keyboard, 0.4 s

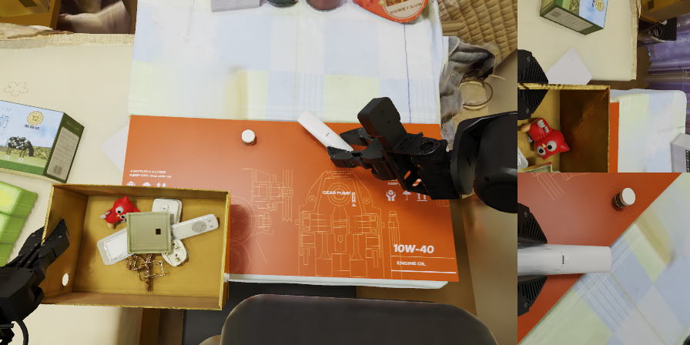R 177 698 231, -39 84 39, 70 -1 71, 36. L -374 638 46, 4 71 71, 100 -1 -5, 4. Camera 776, 0 97 24, 100 0 0

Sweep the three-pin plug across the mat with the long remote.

R> d10 w20 e4 x36 L> d9 f1 w46 x4
